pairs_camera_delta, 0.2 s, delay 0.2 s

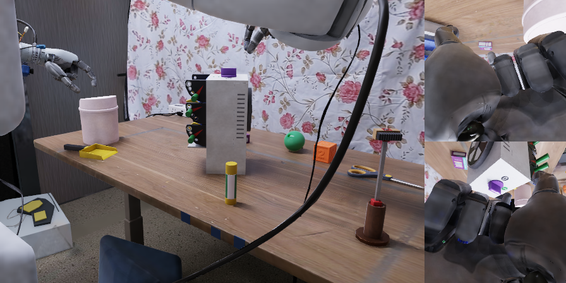R 96 -230 924, -35 88 32, 2 35 -94, 44, tips -61 -142 231, -59 -196 231, -25 -142 131, -7 -151 124, 12 -154 121. L -405 -167 1170, 48 87 13, 43 -36 83, 58, tips -60 132 229, -61 203 228, -20 145 129, -1 149 124, 18 154 119. Camera 394, 0 -96 -28

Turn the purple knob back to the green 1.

R: position x=+0 y=+4 z=-12 rotation rx=-0.2 ry=-0.3 rz=+0.0 grip=-1 thumb thumb_x=+0 thumb_y=+1 thumb_z=+0 middle middle_x=+0 middle_y=+0 middle_z=+0 ring ring_x=+0 ring_y=+0 ring_z=+0 | L: position x=+0 y=+0 z=+0 grip=-1 thumb thumb_x=+0 thumb_y=-1 thumb_z=+0
